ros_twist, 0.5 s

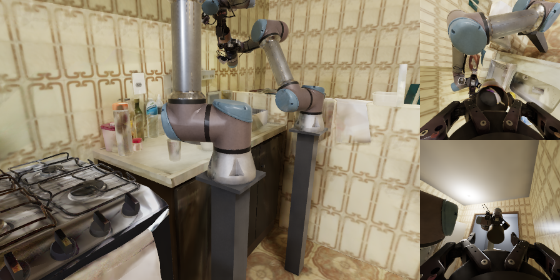R 466 -295 689, -45 80 39, 89 44 13, 87. L 419 -164 709, 28 -70 -66, -25 61 -75, 76. Camera -404 1016 546, 59 -76 -28, -79 -61 0

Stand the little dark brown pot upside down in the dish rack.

right_twist: {linear: {x: -0.019, y: 0.042, z: 0.030}, angular: {x: 0.13, y: 0.19, z: -0.06}}
right_gripper: {position: 0.088}
left_twist: {linear: {x: 0.005, y: -0.023, z: 0.047}, angular: {x: -0.08, y: -0.03, z: 0.00}}
left_gripper: {position: 0.036}
